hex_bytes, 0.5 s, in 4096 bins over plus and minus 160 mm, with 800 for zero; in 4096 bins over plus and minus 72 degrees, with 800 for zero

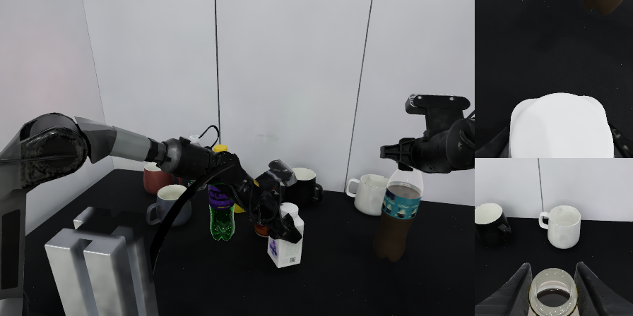R 319 235 535, 14 47 87, 99 0 -16, 31. L 107 402 547, 66 73 18, 28 -2 -96, 53. Camera 512, 0 41 91, 100 0 0

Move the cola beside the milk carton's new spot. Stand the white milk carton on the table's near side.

6C38418627F180380FFFF7617D69798097FB7FAE00
